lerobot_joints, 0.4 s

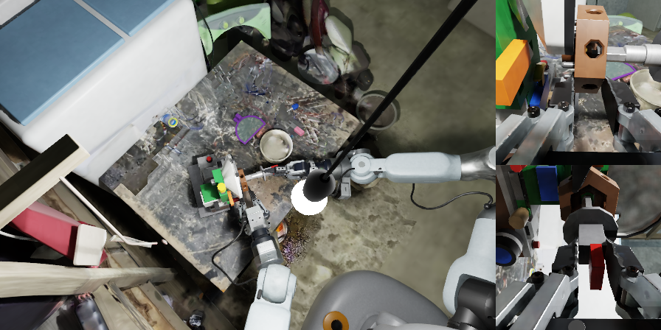R joints -117 -9 64 106 -8 9 27, 586 -262 192, 83 56 0, 0 0 100, 20. L joints 131 73 -89 -99 -114 -16 -31, 622 -181 180, 74 -62 -27, -64 -77 2, 22. Camera 483 17 1099, 17 -28 -94, -85 -53 0
{"right_j1.pos": -117.4, "right_j2.pos": -8.8, "right_j3.pos": 64.3, "right_j4.pos": 106.3, "right_j5.pos": -8.0, "right_j6.pos": 9.4, "right_j7.pos": 26.5, "right_grip.pos": 22, "left_j1.pos": 130.5, "left_j2.pos": 73.5, "left_j3.pos": -88.8, "left_j4.pos": -99.0, "left_j5.pos": -114.2, "left_j6.pos": -16.2, "left_j7.pos": -30.9, "left_grip.pos": 24}

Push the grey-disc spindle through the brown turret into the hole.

{"right_j1.pos": -119.7, "right_j2.pos": -14.4, "right_j3.pos": 65.0, "right_j4.pos": 105.4, "right_j5.pos": -4.7, "right_j6.pos": 6.4, "right_j7.pos": 29.0, "right_grip.pos": 0, "left_j1.pos": 130.5, "left_j2.pos": 73.4, "left_j3.pos": -88.8, "left_j4.pos": -99.0, "left_j5.pos": -114.2, "left_j6.pos": -16.2, "left_j7.pos": -30.9, "left_grip.pos": 0}
